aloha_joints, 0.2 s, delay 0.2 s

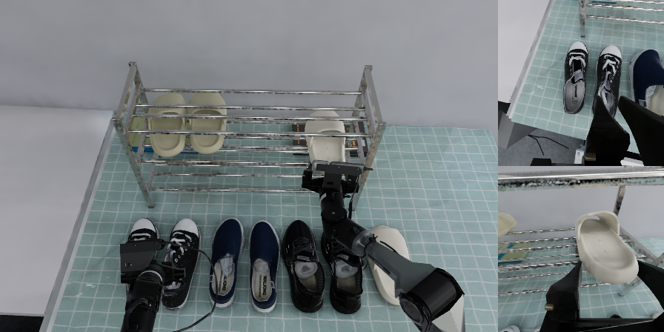R joints 36 106 -77 -89 37 104, 484 -98 233, 94 -7 -35, -7 -100 0, 89. L joints -2 44 -33 11 47 -13, 213 333 163, 57 14 -81, 15 -99 -7, 32. Camera -191 85 1126, 60 3 -80, 4 -100 0
[-0.033, 0.775, -0.580, 0.190, 0.821, -0.226, 0.32, 0.632, 1.847, -1.338, -1.550, 0.649, 1.821, 0.89]

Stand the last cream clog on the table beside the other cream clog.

[-0.033, 0.775, -0.580, 0.190, 0.821, -0.226, 0.32, 0.671, 1.812, -1.303, -1.523, 0.696, 1.815, 0.74]
